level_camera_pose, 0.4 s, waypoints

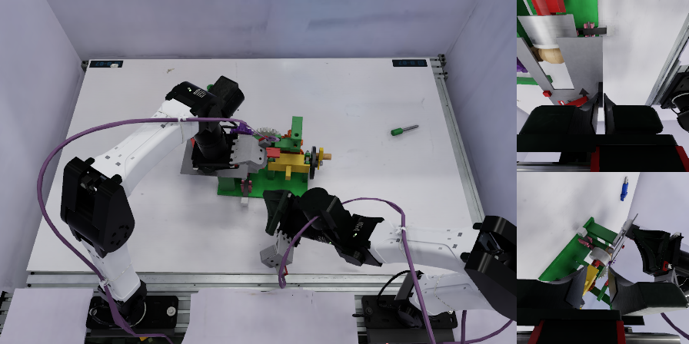R 10 827 380, -76 50 40, -51 -86 11, 39. L -131 802 451, 13 99 -1, -10 0 -99, 8. Camera 955, -2 88 48, 100 2 0
R502707345424550540449414511039 L467700363513599499490500401008

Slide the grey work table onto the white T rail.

R502707345424550540449414511040 L469702363512599498490499401000
